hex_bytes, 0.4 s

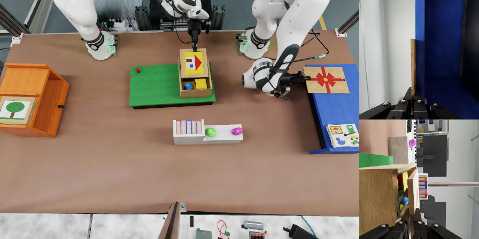R 75 843 699, 1 9 -100, 0 -100 -9, 9. L 689 877 528, 100 0 1, 0 100 1, 5. Camera 1049, -1 95 32, 100 1 0

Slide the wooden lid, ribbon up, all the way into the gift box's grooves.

8227E38118288287FEFF6800800800800800800FEE
